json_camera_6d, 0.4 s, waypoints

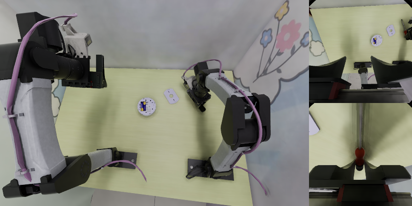R 250 8 748, 5 35 94, 86 -49 14, 30. L -222 -73 482, 11 -14 98, 99 7 -10, 87. Camera 736, -5 -33 -94
{"right": {"position": [0.250, 0.008, 0.748], "rotation": [-0.509, -0.798, 0.322, 0.860, -0.493, 0.135], "gripper": 0.030}, "left": {"position": [-0.222, -0.073, 0.482], "rotation": [0.059, -0.988, -0.146, 0.993, 0.073, -0.097], "gripper": 0.087}}

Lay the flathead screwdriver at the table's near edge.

{"right": {"position": [0.248, -0.009, 0.730], "rotation": [-0.510, -0.812, 0.284, 0.859, -0.499, 0.118], "gripper": 0.016}, "left": {"position": [-0.222, -0.073, 0.482], "rotation": [0.059, -0.987, -0.146, 0.993, 0.073, -0.097], "gripper": 0.087}}
